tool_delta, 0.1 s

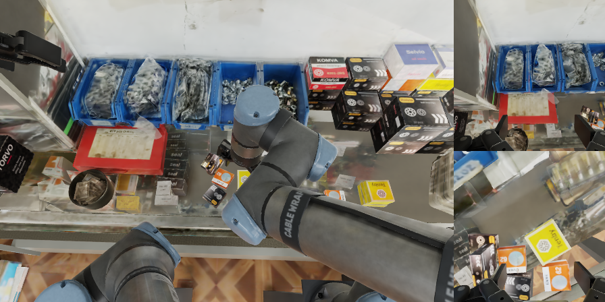R 37 649 286, -4 100 3, 85 5 -53, 88. L -321 302 329, 4 87 48, 100 -1 -7, 88. Camera 734, -1 88 48, 100 1 0

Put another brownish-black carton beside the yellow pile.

R437464510496500510500
